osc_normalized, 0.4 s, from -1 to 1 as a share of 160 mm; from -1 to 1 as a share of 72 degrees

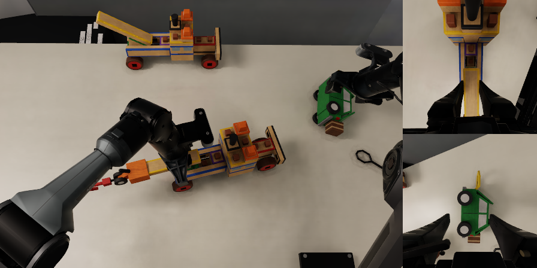R 495 -378 101, 29 22 -93, -17 -95 -28, 84. L 298 40 131, 5 -22 -97, -96 -27 1, 31. Camera 9 5 865, 43 -1 -90, 0 -100 1

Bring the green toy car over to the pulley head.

[-0.001, 0.001, 0.000, 0.000, 0.000, 0.000, -0.70, -0.002, 0.004, -0.004, 0.001, -0.001, 0.001, 0.63]
